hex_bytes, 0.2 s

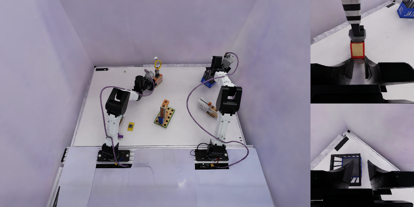R 480 827 748, 67 48 56, 63 2 -78, 46. L -25 904 730, 63 25 74, 76 0 -65, 31. Camera 953, -2 86 51, 100 2 0

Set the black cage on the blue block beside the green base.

7ED80583F8008008007227FB800801800800800FFF
